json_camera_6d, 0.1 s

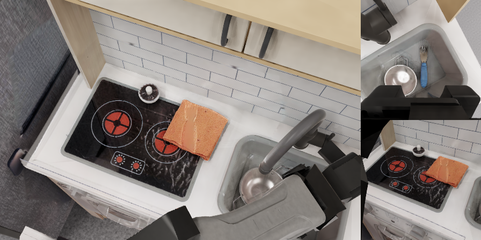R 193 184 739, 22 21 95, 62 72 -30, 27. Camera 824, 0 -40 -92
{"arm": {"position": [0.193, 0.184, 0.739], "rotation": [0.749, -0.662, -0.027, 0.625, 0.720, -0.304], "gripper": 0.027}}

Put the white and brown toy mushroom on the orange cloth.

{"arm": {"position": [0.185, 0.171, 0.705], "rotation": [0.732, -0.620, -0.281, 0.574, 0.784, -0.235], "gripper": 0.028}}
